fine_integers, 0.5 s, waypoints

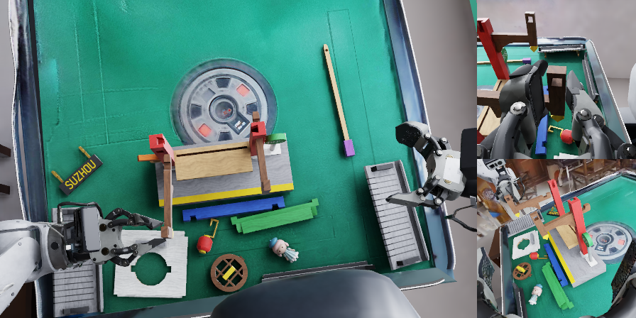R 324 -222 332, 36 93 -4, 90 -36 -26, 120. L 263 162 262, 1 -100 0, -100 -1 0, 16. Camera 216 33 1147, 17 -2 -98, -13 -99 0
32393,-22210,33153,-15854,-8027,-12638,12022,26265,16196,26244,12209,-12027,12197,1638

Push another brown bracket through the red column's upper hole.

32378,-22200,33138,-15854,-8031,-12648,12016,26975,16252,26365,12840,-11475,12818,0
